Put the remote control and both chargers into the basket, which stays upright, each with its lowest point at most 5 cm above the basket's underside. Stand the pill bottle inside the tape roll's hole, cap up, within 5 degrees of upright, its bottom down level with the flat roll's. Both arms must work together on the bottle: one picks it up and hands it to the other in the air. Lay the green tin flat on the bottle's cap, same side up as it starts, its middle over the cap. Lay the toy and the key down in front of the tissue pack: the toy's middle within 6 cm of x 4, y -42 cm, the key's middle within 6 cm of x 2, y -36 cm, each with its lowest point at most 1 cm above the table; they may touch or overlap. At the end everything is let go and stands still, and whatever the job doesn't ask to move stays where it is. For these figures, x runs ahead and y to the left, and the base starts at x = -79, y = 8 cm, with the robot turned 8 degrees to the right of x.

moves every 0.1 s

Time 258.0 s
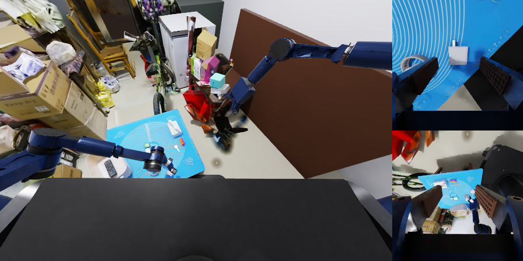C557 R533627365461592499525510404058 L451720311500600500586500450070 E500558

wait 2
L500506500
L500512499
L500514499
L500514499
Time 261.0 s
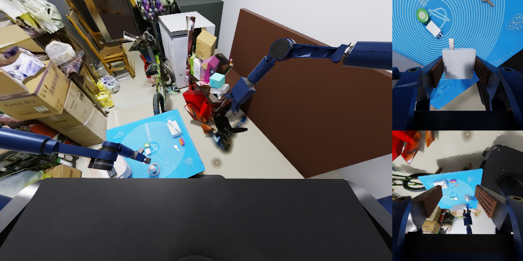C557 R533627365461592499525510404058 L414694320505599516595500470047 E500558

L451470514
L471483509
L491496504
hold
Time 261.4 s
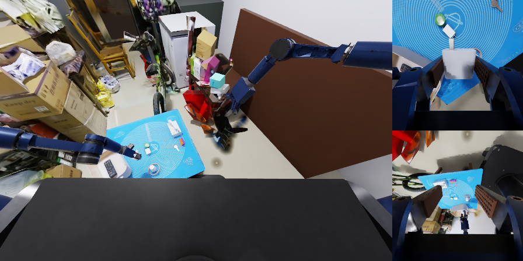C557 R533627365461592499525510404058 L403688323504598517596501471047 E500558

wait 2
L498502500
L490506499498501501490
L479512498495502501490
L470516499495501501490
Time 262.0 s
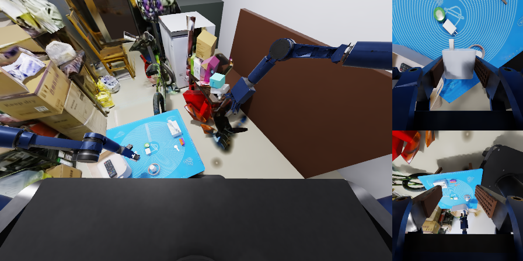C557 R533627365461592499525510404058 L399691322505599512595499468047 E500558

L462517500495500501490
L457517500494500500490
L453516504496500500490
L450513509498499500490
